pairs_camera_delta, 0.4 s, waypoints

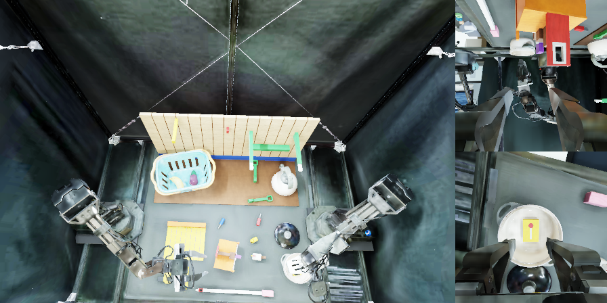R 292 464 1037, 1 62 79, -98 15 -10, 43. L -84 410 945, 90 11 41, -8 -91 42, 44. Camera 1228, 2 -44 -90

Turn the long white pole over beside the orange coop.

R: position x=+0 y=+0 z=+0 rotation rx=+0.1 ry=+0.0 rz=+0.0 grip=+1 | L: position x=-142 y=+84 z=+58 rotation rx=-0.4 ry=-10.4 rz=+15.5 grip=+1
